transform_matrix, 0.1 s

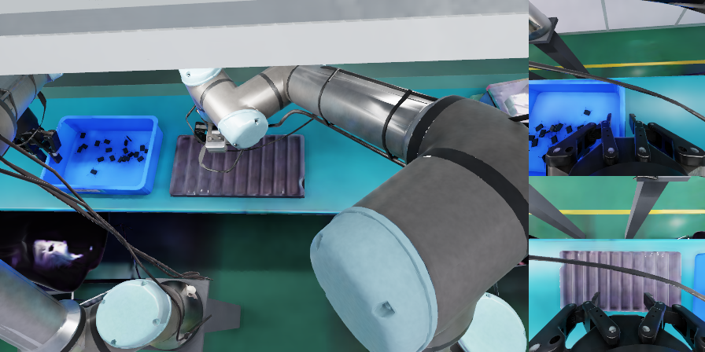R 406 176 98, 0 -1 -100, 0 100 -1, 87. L 390 701 66, -35 -7 -94, 0 100 -8, 40. Camera 2 3 867, 38 10 -92, 4 -99 -9
right matrix: -1.000 0.002 -0.001 0.406 0.002 1.000 -0.006 0.176 0.001 -0.006 -1.000 0.098; gripper: 0.087
left matrix: -0.938 -0.001 -0.347 0.390 0.025 0.997 -0.072 0.701 0.346 -0.077 -0.935 0.066; gripper: 0.040

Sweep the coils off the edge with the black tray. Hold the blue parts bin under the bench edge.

right gripper: 0.088
left matrix: -0.945 0.000 -0.327 0.399 0.024 0.997 -0.068 0.701 0.326 -0.072 -0.943 0.087; gripper: 0.080
